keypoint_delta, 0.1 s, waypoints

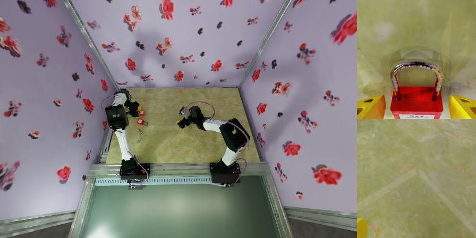R 23 886 513, -65 60 47, 58 1 81, 92. L -336 953 604, 37 93 1, -7 1 100, 52. Camera 973, 0 87 49, 100 0 0

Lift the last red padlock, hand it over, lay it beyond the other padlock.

R500500501498500494502500502 L494481500502499504500499495
